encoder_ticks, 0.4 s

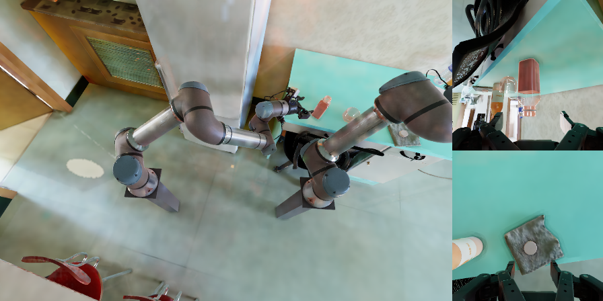R joints 23 -67 86 -109 -89 -225, 375 -982 174, 0 1 -100, -36 -93 -1, 58. L joints 17 -34 75 -200 -82 -2, 433 -390 163, 40 -85 -34, 91 42 0, 87. Camera -278 13 1130, 40 1 -92, 6 -100 1
2313,1285,3026,805,1030,-514,58,2242,1656,2902,-226,1109,2021,87

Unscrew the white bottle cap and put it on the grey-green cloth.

2313,1282,3024,807,1030,-514,58,2239,1631,2932,-230,1112,2020,88
